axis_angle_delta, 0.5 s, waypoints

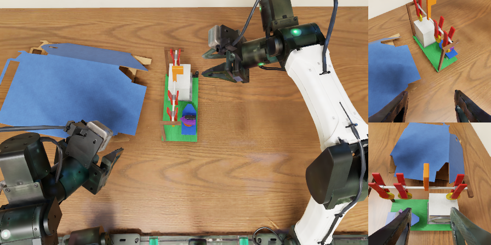R 412 -19 243, 5 85 -52, 100 -4 2, 41. L 210 191 270, 64 -45 -62, -57 -82 1, 50. Camera 53 36 883, 32 0 -95, 0 -100 0

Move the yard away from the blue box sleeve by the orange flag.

right position: -0.3 6.5 -1.9; rotation: 0.91 0.40 0.09 5.1; gripper: 4.2
left position: 0.0 0.0 0.0; gripper: 5.0
